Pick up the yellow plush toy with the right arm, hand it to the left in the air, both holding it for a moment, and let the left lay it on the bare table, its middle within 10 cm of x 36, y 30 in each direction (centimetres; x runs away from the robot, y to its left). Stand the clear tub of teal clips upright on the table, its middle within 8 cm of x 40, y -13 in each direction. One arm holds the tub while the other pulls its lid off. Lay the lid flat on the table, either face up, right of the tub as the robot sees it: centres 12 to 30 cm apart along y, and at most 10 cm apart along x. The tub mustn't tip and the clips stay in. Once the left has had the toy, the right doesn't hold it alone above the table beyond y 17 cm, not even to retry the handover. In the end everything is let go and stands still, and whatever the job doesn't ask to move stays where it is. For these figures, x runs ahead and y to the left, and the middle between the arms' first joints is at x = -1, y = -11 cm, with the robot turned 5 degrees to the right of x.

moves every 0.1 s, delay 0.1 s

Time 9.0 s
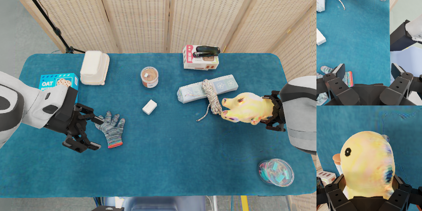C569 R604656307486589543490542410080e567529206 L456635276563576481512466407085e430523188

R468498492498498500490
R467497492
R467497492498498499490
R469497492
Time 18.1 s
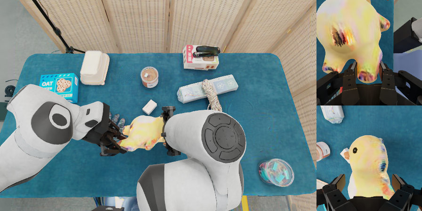C569 R508638282479594525511528405085e557523174 L472652271560577478515463408038e434524196

R518495492498503499500 L493500499501500501490
R528506490497505499500 L485501498
R538505489497506499500 L480501497502500500490
R523499491499503499500 L487500498
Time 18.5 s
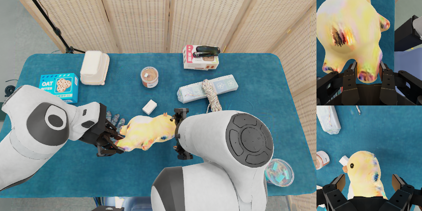C569 R518636279481595523506525403085e560523166 L468652271559578479515464408038e434524195

R520502491498503499500 L482500497502500500490
R527507492497505498500 L472501496504501500490
R538508490497506498500 L461502495505500500490
R525503492498503499500 L474501495
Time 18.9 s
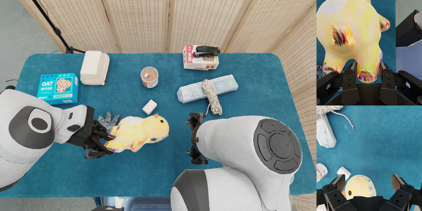C569 R529637275484596521500521402085e561524161 L458653270559579483515468406037e432523193

R521503491498503499500 L479500496502501500490
R527505492497505499500 L474501497503501500490
R537507490497506498500 L461502496504500500490
R525505492498503499500 L473500495
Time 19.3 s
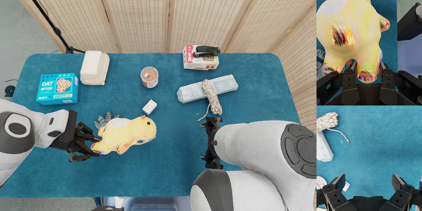C569 R541639272487597519493518402085e561525157 L446653268559580486515473405037e430523190

R521504492498503499500 L478500496502501500490
R526505491498505499500 L474501497503501500490
R537506489497506498500 L462502496504500500490
R525504492498504499500 L473501496
